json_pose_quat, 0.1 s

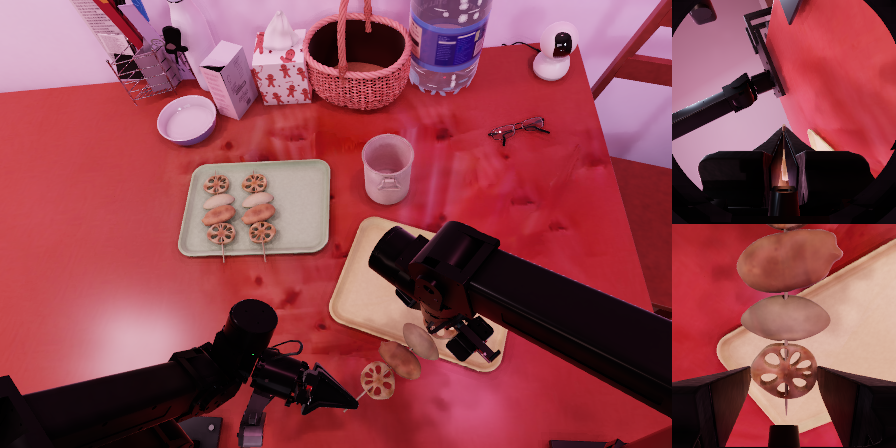R 202 -87 125, 9 -10 -99, 73 68 -1, 54. L 87 42 97, -25 -92 -31, 37 20 -91, 1. Camera 2 -4 778, 48 11 -87, 7 -99 -9
{"right": {"position": [0.202, -0.087, 0.125], "rotation": [0.062, 0.399, 0.914, -0.030], "gripper": 0.054}, "left": {"position": [0.087, 0.042, 0.097], "rotation": [0.010, 0.228, 0.775, -0.589], "gripper": 0.001}}

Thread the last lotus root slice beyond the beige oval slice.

{"right": {"rotation": [0.062, 0.400, 0.914, -0.030], "gripper": 0.052}, "left": {"rotation": [0.011, 0.228, 0.776, -0.589], "gripper": 0.000}}
